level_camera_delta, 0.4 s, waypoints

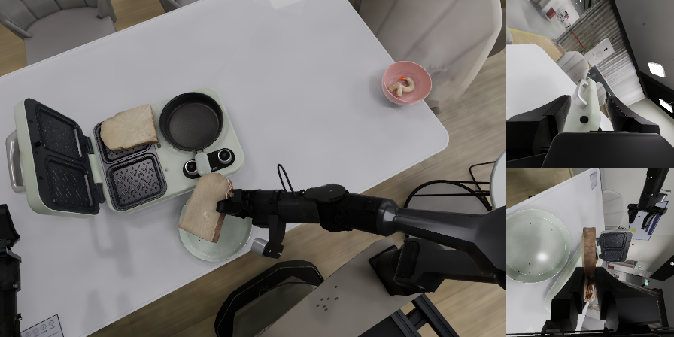R -53 612 111, -89 46 7, -45 -89 4, 13. L -432 521 69, -30 6 95, 58 -78 23, 56. Camera 775, 0 95 30, 100 0 0

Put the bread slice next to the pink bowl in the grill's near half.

R356479551498555487499 L497538514521504447499
